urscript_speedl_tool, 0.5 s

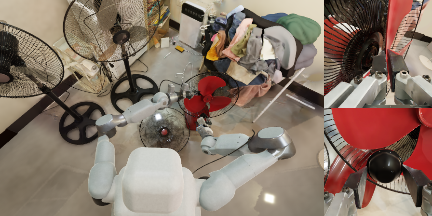R 314 1131 481, 11 54 83, 77 -58 28, 46. L 269 1008 617, 90 24 37, 44 -49 -75, 4. Camera 1505, 1 90 44, 100 -1 0

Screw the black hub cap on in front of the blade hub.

speedl(in_tool([0.046, 0.116, -0.021, -0.17, 0.35, 0.00]), a=5) # right
rq_move(170) # right
speedl(in_tool([0.000, 0.000, 0.000, 0.00, 0.00, 0.00]), a=5) # left
rq_move(255) # left
